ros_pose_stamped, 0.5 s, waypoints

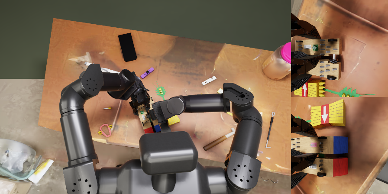R 352 -4 45, 24 8 -97, -34 94 0, 46. L 363 63 50, -24 -8 -97, 35 -94 -1, 46. Camera 13 58 1315, 32 -1 -95, -1 -100 1
right_pose: {position: {x: 0.3517, y: -0.0043, z: 0.0451}, orientation: {x: -0.171, y: 0.977, z: 0.021, w: 0.128}}
right_gripper: {position: 0.0459}
left_pose: {position: {x: 0.3628, y: 0.0631, z: 0.0498}, orientation: {x: 0.976, y: 0.175, z: -0.128, w: 0.020}}
left_gripper: {position: 0.0459}

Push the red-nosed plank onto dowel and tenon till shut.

right_pose: {position: {x: 0.3519, y: -0.0055, z: 0.0445}, orientation: {x: -0.170, y: 0.977, z: 0.020, w: 0.126}}
right_gripper: {position: 0.0000}
left_pose: {position: {x: 0.3652, y: 0.0558, z: 0.0493}, orientation: {x: 0.976, y: 0.175, z: -0.128, w: 0.023}}
left_gripper: {position: 0.0005}
